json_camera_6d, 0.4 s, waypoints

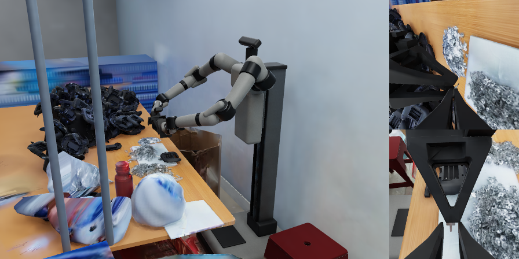R -193 14 2074, 29 79 -54, -94 12 -32, 15. L -187 15 2051, -31 25 92, 19 96 -20, 1. Camera 832, 0 -94 -34
{"right": {"position": [-0.193, 0.014, 2.074], "rotation": [0.190, -0.601, -0.777, -0.938, 0.122, -0.324], "gripper": 0.015}, "left": {"position": [-0.187, 0.015, 2.051], "rotation": [0.934, -0.108, 0.342, 0.186, 0.961, -0.204], "gripper": 0.001}}

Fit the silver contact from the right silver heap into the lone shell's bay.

{"right": {"position": [-0.192, 0.006, 2.073], "rotation": [0.195, -0.599, -0.777, -0.938, 0.116, -0.325], "gripper": 0.012}, "left": {"position": [-0.176, 0.021, 2.020], "rotation": [0.933, -0.111, 0.343, 0.205, 0.946, -0.253], "gripper": 0.000}}
